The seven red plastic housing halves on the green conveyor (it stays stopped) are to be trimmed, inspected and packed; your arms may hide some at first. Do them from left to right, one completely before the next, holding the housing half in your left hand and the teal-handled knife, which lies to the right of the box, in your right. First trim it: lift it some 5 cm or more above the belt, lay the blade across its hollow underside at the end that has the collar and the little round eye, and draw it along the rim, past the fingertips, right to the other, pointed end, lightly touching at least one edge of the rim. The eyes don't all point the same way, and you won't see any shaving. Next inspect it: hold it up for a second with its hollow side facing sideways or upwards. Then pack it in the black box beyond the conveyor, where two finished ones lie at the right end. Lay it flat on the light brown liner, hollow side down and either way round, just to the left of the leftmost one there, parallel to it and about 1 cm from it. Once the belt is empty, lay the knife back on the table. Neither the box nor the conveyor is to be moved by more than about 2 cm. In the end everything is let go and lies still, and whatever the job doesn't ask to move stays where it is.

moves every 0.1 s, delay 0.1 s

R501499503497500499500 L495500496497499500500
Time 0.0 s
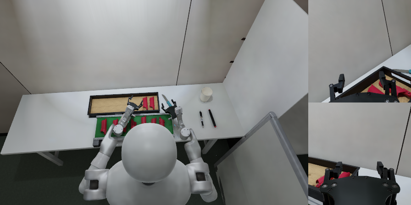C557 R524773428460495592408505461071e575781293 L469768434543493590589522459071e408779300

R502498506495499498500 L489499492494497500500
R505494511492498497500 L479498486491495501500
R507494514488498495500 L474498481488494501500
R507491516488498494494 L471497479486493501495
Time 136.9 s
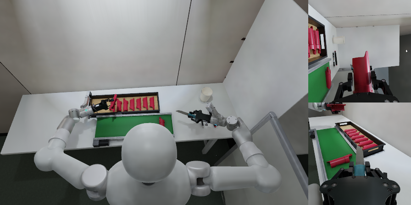C557 R559763397415532542457502410023e621715294 L432755418592495538494400501038e373726321

R502506497
R501506497
R501506497
R501505498
R500503498
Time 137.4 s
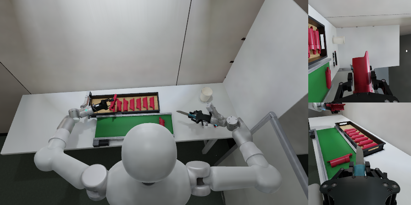C557 R560764397415532542456501410023e621715294 L432755419592495538494400501038e373726321

R500501499
hold
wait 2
L495501505501500504490
L490501509501499509490
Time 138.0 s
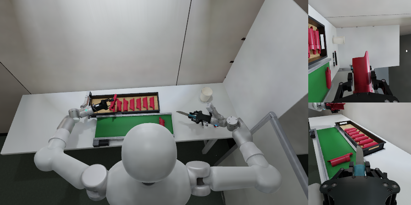C557 R560764396415533541456500410023e621715294 L431756419592498538497400501038e374725321

L486501514501498514490
L482502516502497517490
L480503517503497519490
L481504517503497519490
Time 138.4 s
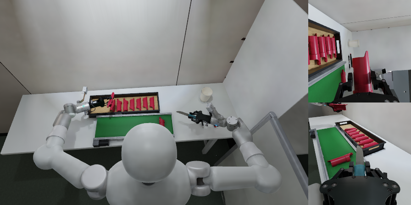C557 R560764396415533541456500410023e621715294 L424758425589519542521402500038e374721323

L483506516502497519490
L485508515502498519490
L486508514503498519490
L487509513503498519490
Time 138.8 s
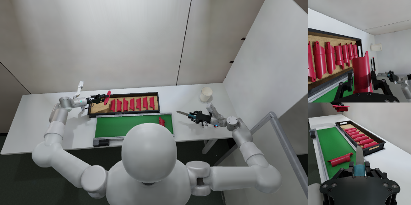C557 R560764396415533541456500410023e621715294 L416761432578543546549413499038e374717324

L489511511502498519490
L490512511502498518490
L492513509502498518490
L492514508502498519490
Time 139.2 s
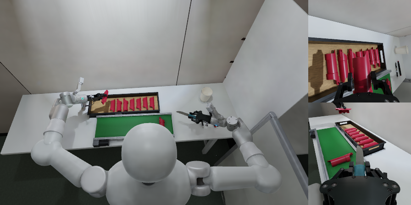C557 R560764396415533541456500410023e621715294 L410767436561562550571430500038e375713325

L494515507502498519490
L495515506502498519490
L496517504502499519490
L496517504502499519490
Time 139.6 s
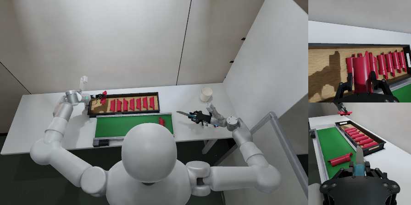C557 R560764396415533541456500410023e621715294 L406773439538575554588453502038e375711325

L498518503501498519490
L500518503502498519490
L501518501502499519490
L501519500501499519490
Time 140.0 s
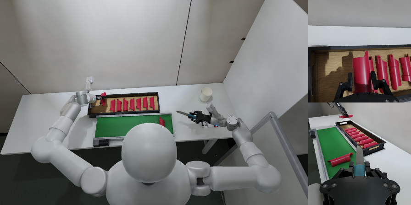C557 R560764396415533541456500410023e621715294 L403780441513582556598481506038e377711328

L503527499501499513490
L504533498500500508490
L501532496499500505490
L503526498
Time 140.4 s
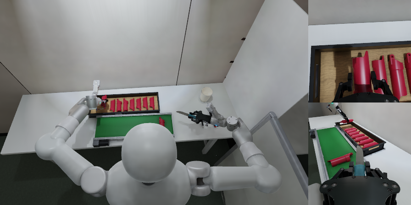C557 R560764396415533541456500410023e621715294 L404790441500582558600495507038e379713331

L501523498
L501520497
L501516498
L502514499
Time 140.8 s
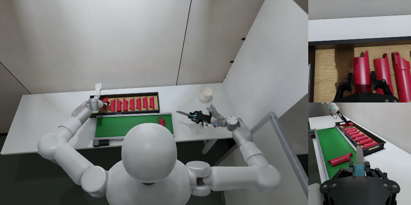C557 R560764396415533541456500410023e621715294 L404797441500582558600495507038e380716332

L502512498
L501511498
L501510498e501509501
L501510499e501509501
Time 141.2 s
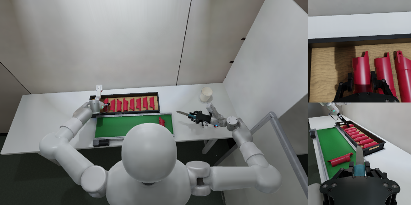C557 R560764396415533541456500410023e621715294 L404801441500582558600495507038e381717333

L501510498
L501506499
L502503499
L501502499
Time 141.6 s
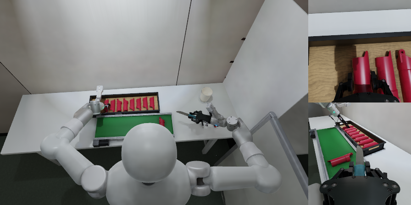C557 R560764396415533541456500410023e621715294 L404803441500582557600495507038e381719333

L501502499
L501502499
L501502499
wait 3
L500500500500500501514
L500500500500500501505
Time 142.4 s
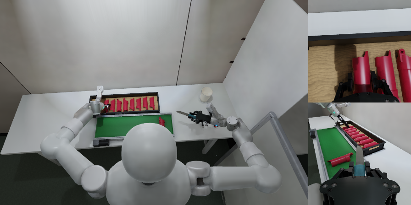C557 R560764396415533541456500410023e621715294 L405803441499582557600496507039e381719333

hold
hold
hold
hold
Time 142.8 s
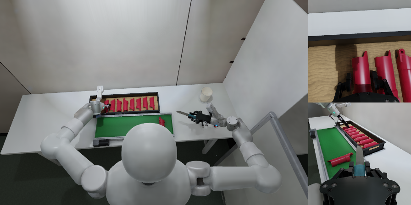C557 R560764396415533541456500410023e621715294 L405803441499582557600496507043e381719333

hold
L500491500
L500482500
L507469497
L514461493500500499500
L524468490
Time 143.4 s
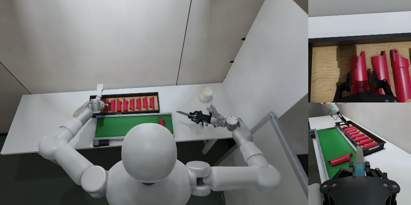C557 R560764396415533541456500410023e621715294 L408793439499583556600496507043e380716332

L528480488500500498500
L531487485
L519490491
L520492491e499505499
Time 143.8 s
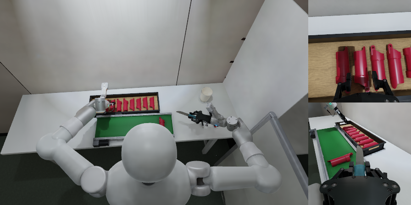C557 R560764396415533541456500410023e621715294 L419787435501583556600495507043e379714331

L526493487500500498500e500507500
L534494484
L521496490
L523497490
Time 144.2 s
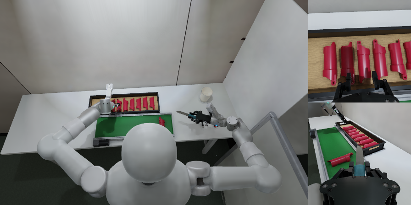C557 R560764396415533541456500410023e621715294 L429785430502583556600493506043e380715331

L528496486
L536495484500501498500
L523497490e504511503
L522498490e505513504
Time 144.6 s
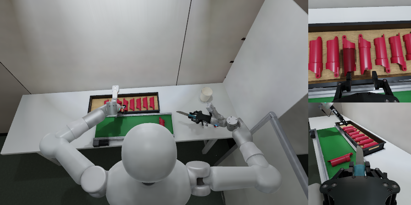C557 R560764396415533541456500410023e621715294 L440783426503582557599492507043e382716334

L528500485
L536499483499502499500
L523499489
L523499489
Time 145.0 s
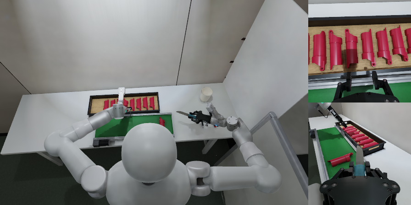C557 R560764396415533541456500410023e621715294 L451782421504583556600492506043e385719337

L528499486500500499500
L536500483e515510511
L522500489e510509507
L523501489499501498504
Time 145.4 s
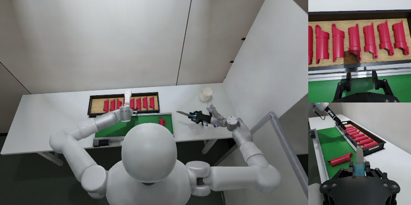C557 R560764396415533541456500410023e621715294 L462782416504583556599491505043e390721341

L528501486
L535501482
L523501488
L523502489
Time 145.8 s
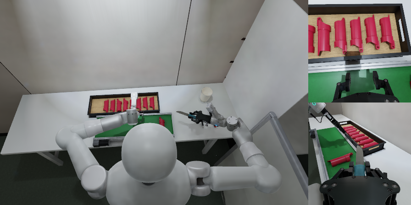C557 R560764396415533541456500410023e621715294 L472782411505583556599490505046e396723345

L528502486499500499500
L534503483
L521502489
L522503489
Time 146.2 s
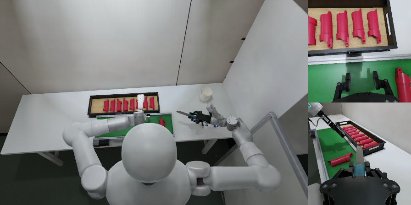C557 R560764396415533541456500410023e621715294 L483783406506583555599489505046e403724349

L527504487500500499500e522497510
L534505483e527496511
L520502491
L521504490499500499500
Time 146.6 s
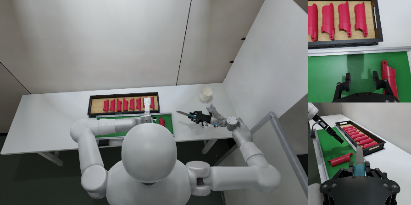C557 R560764396415533541456500410023e621715294 L494784401507583555599488504046e412723353

L526506488
L531507484
L521505489
L515504493
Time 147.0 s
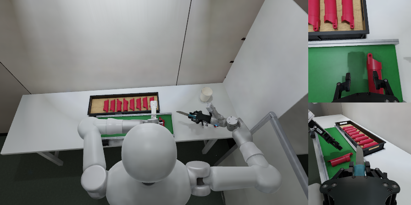C557 R560764396415533541456500410023e621715294 L504786397508583555599487505046e420723356

L513506494
L513506494
L510505495500500499500
L508505496
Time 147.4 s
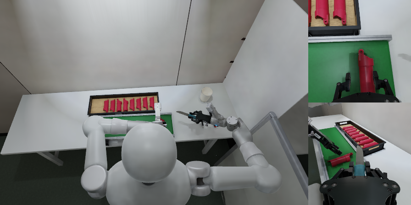C557 R560764396415533541456500410023e621715294 L510788395508583555599487505046e425723357

L507505496
L507504497
L506504497
L505504497
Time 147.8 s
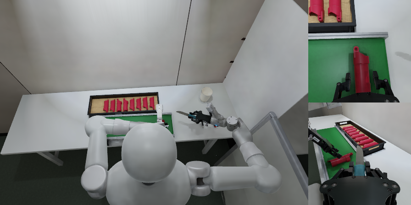C557 R560764396415533541456500410023e621715294 L512790393509583555599486505046e428724357

L505503498
L502502499
hold
hold
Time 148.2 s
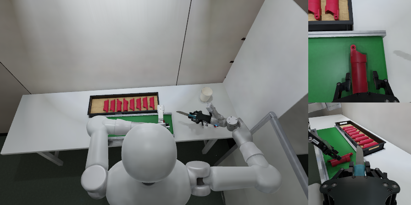C557 R560764396415533541456500410023e621715294 L514790393509583555599486505046e429725357

hold
L499505505
L499508509
L499513512
L499515512
L499513507
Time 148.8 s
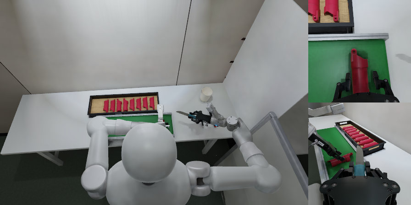C557 R560764396415533541456500410023e621715294 L513795397509583555599486505046e429726357

L500510503
L501505500499500500460
L500502500499500500460
L500500500500500500462
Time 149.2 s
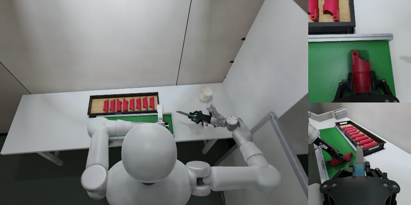C557 R560764396415533541456500410023e621715294 L513797398509583555599486506038e430728356

L500500500500500500462
L500500500500500500462
L499491500
L497482500
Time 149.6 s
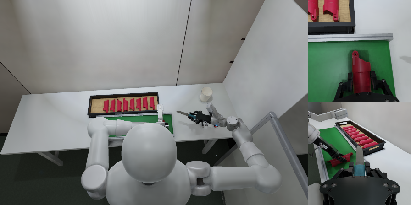C557 R560764396415533541456500410023e621715294 L513797397508584554599487506038e428727356

R494503502 L488474505500504500490
R487506503 L479472508500507500490
R485506502 L479475509501506499490
R481508503 L476482508501507499490e466494494
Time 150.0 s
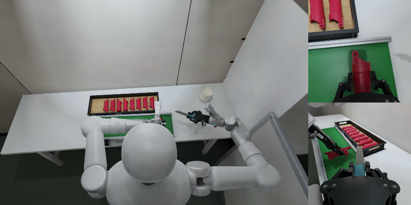C557 R556765397415533542456500410023e621717296 L507787399513584553599486498038e419722355

R475511505 L469486508501508500490e460496490
R470512505 L465487511500507500490
R481507503 L478491507500505500490
R479507503501499500490 L476493508501504500490
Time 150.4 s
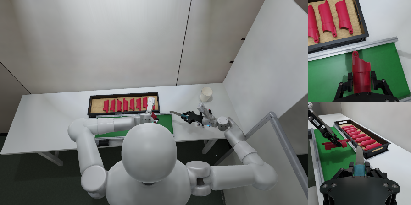C557 R547769399415532541456500410023e620722299 L495783402518584552598487487038e405720351

R472510506 L471494508501506499490
R464511505 L462493512501505500490
R477507503 L475495507500504500490
R477506503 L476496507500504500490e478505485
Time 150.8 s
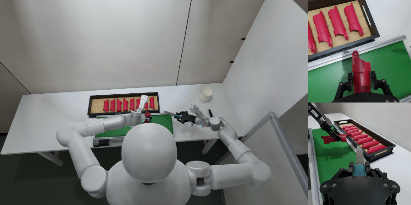C557 R536773401415532542456501410023e619728303 L484781404523584550597486479038e394718344

R472508507 L470496508500506500490e474506480
R464509506 L463497510500506500490
R477506504 L476497507500503500490
R476505503 L478495507500504500490
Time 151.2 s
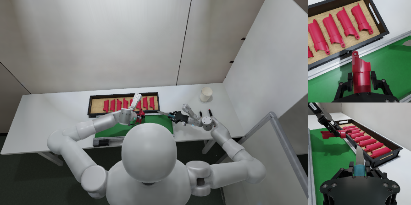C557 R525776403415532542456501410023e616734307 L473780406526584548595487471038e385719337

R471507507 L475493507501508499490
R463507506501499500490 L466493511501507500490e480501479
R477504504 L478495507500503500490
R477503503 L490496504500502500490
